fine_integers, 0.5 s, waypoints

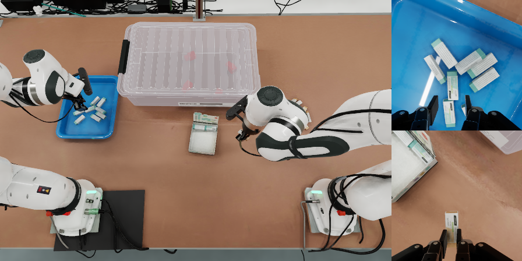R 238 -181 107, 1 0 -100, 66 -75 1, 18. L 407 554 64, -1 -1 -100, -92 -39 1, 42. Camera -82 21 1040, 35 1 -94, 0 -100 -1
23802,-18144,10684,29349,11058,177,1774,40663,55362,6447,26097,-17295,-70,4206

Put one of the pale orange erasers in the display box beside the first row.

25475,-4125,9266,23870,16143,3944,0,40668,55365,6442,26093,-17287,-97,4207
